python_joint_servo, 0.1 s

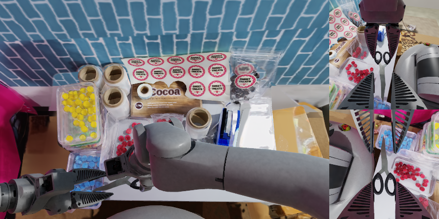R joints 58 -28 -112 -109 56 -49 44, 418 28 162, -5 21 -98, 97 26 0, 58. L joints 48 72 -2 -136 -39 54 -56, 390 120 193, 17 -62 -76, -97 -26 0, 46. Base. Camera 314 -74 954, 36 4 -93, 0 -100 -4
right.servo_j([1.008, -0.481, -1.947, -1.901, 0.979, -0.863, 0.764])
right.gripper.move(0.058)
left.servo_j([0.830, 1.261, -0.031, -2.369, -0.689, 0.944, -0.973])
left.gripper.move(0.046)
base.move(0.000, 0.000, 0.000)

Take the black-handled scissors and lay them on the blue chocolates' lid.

right.servo_j([1.008, -0.479, -1.949, -1.901, 0.974, -0.863, 0.766])
right.gripper.move(0.051)
left.servo_j([0.818, 1.254, 0.000, -2.369, -0.680, 0.946, -0.961])
left.gripper.move(0.047)
base.move(0.000, 0.000, -0.001)
